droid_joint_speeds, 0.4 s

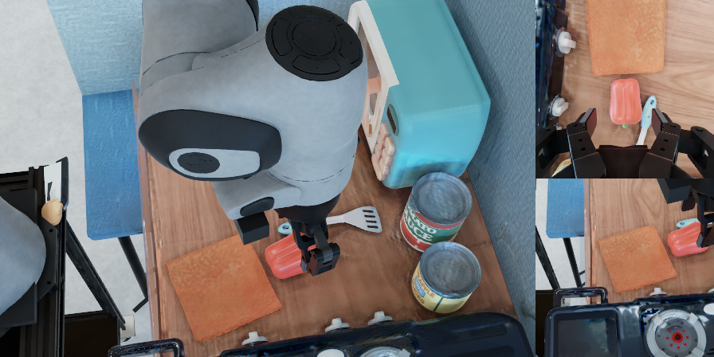R joints -21 1 14 -162 -1 163 116, 364 -48 77, 0 0 -100, -21 98 0, 61. Camera 279 -365 790, 8 48 -87, 99 -16 0

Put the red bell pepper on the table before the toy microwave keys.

[0.01, 0.04, 0.00, 0.05, -0.03, -0.03, 0.04, 0.00]
